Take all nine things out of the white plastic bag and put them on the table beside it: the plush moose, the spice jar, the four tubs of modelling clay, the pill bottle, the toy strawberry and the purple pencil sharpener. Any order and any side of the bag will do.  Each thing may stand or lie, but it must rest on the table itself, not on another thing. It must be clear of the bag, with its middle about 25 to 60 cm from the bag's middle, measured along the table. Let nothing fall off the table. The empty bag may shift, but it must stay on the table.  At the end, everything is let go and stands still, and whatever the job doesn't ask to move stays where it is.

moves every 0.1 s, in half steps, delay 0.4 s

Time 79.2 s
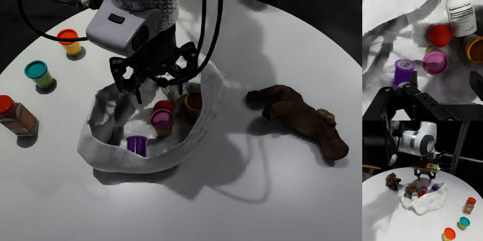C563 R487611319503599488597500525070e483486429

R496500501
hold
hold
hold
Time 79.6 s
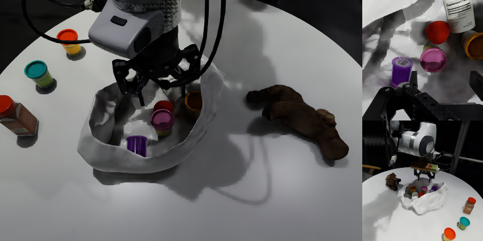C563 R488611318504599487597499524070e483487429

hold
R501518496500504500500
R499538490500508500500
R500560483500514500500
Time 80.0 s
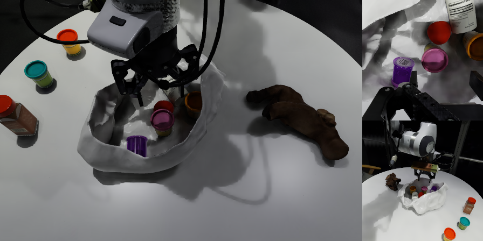C563 R488611318504599487597500525070e484487429

R501578479500518500500
R503584477500516500500
R503584480499512501500
R501570482499508501500
R500556483499506501500
R500540486499506499500
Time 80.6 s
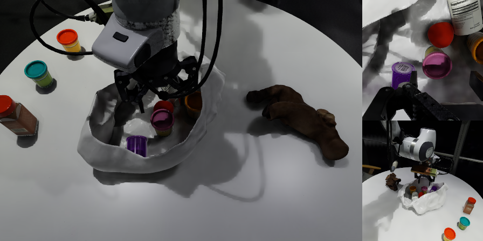C563 R487618318503599487598500521070e484492427

R499528487499506499500
R499518490499506499500
R499514490
R499510493
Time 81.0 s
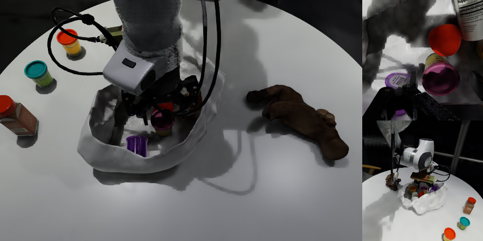C563 R488629317502599487598500519070e485500424

R499508493
R499506496500506500460
R499504496500506500460
R499502496500506500460
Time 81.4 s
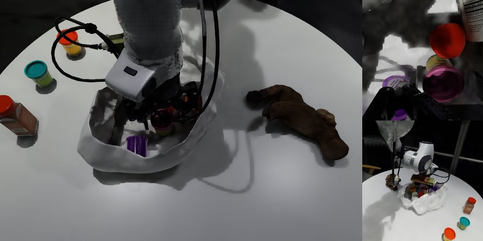C563 R488632316502599487598500519070e485504423

R500500497500506500460
R499502499500506500460
R499502499500504500460
R499502499500502500460
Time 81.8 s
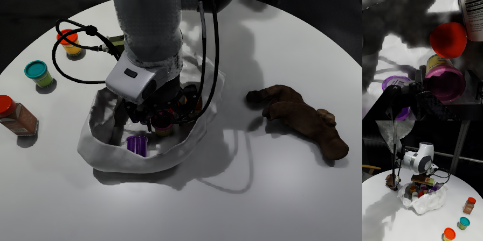C563 R488633315502599487598500519055e485505423

hold
hold
hold
hold
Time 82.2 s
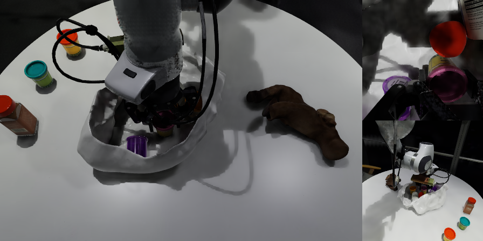C563 R488633315502599486599500517051e485505423

R500488500
R500474497
R500450494
R500426494
R500406497
R501396501
R501392507
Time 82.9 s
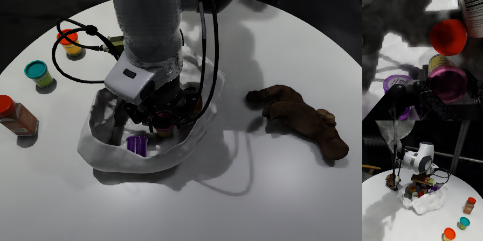C563 R488632314502599486599500517051e485504423

R501394513506500500490
R503398517506500500490
R503400520506500500490
R500402528507498501490
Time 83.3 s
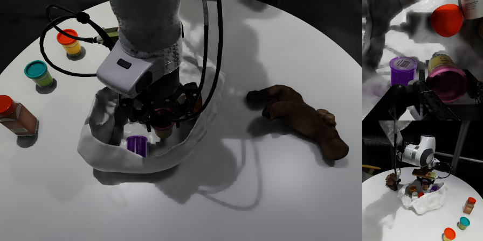C563 R488622310502599484599500517051e485500424

R500402537508498500490
R493410558508498500490
R487420575506498500490
R489442574506498500490
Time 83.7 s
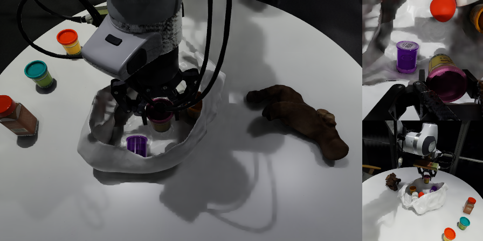C563 R487609308502599483599500516051e485494426

R490462566506498500490
R494476551
R497484540
R499488533
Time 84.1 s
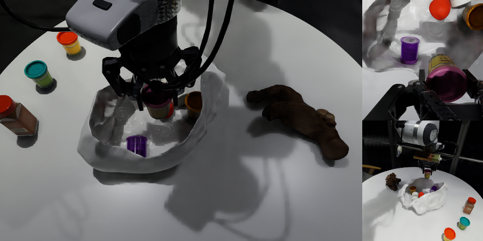C563 R487598310502599484599501516051e485487429

R499486527
R499488524
R501492521
R501500516
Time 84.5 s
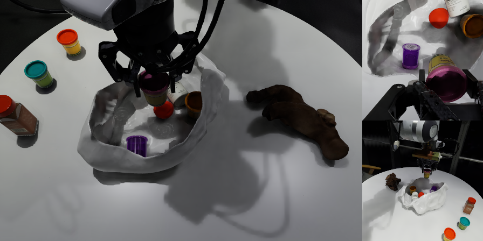C563 R486596314502599486599500516051e485482432

R501506510
R501508501
R500506497
R500504494
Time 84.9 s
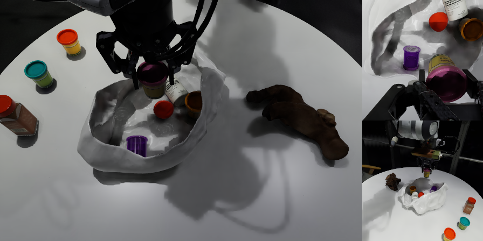C563 R486594316502599486599501516051e485479433

R501502493
R500502494
R500502494
R500502494
